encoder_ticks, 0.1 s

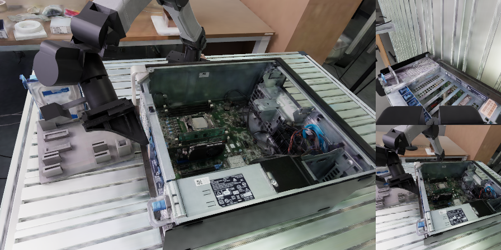R joints -12 133 114 -43 -45 50, 524 36 141, 46 63 -62, -56 -34 -76, 0. Camera 799 167 512, -68 -12 -72, -29 95 12
1912,3566,3347,1554,1534,2621,0

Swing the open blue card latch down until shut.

1920,3541,3303,1592,1537,2633,0
